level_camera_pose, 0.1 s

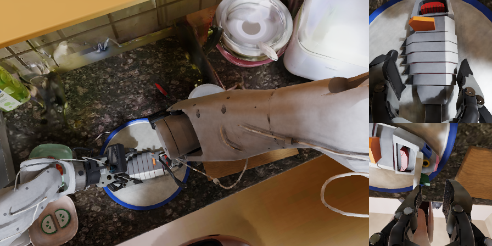R 2 737 152, -1 100 -1, 90 2 44, 30. L -136 783 140, 81 53 24, 22 10 -97, 74. Camera 812, 0 94 33, 100 0 0
R500684288499600499590502544030 L466696285581553524522510403074

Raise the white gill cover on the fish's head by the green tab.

R501684288499600499590502544031 L466696285581553524522510403033
